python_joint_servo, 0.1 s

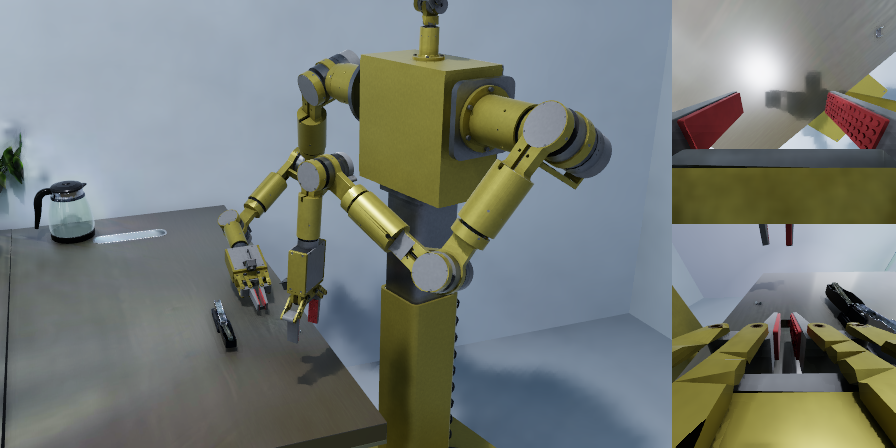R joints -110 61 -107 86 -69 57 -116, 323 -218 31, 21 92 -31, 97 -23 -1, 11. L joints -120 -104 155 -94 -23 114 -17, 380 80 99, 3 -6 -100, -85 -53 0, 83. Torso joints 238. Base. Camera 1121 1331 872, -52 -78 -34, -84 55 0
right.servo_j([-1.922, 1.060, -1.870, 1.498, -1.205, 0.995, -2.018])
right.gripper.move(0.011)
left.servo_j([-2.095, -1.822, 2.698, -1.646, -0.400, 1.994, -0.300])
left.gripper.move(0.083)
torso.move(0.238)
base.move(0.000, 0.000, 0.000)

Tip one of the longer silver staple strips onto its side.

right.servo_j([-1.920, 1.062, -1.866, 1.487, -1.200, 1.005, -2.033])
right.gripper.move(0.005)
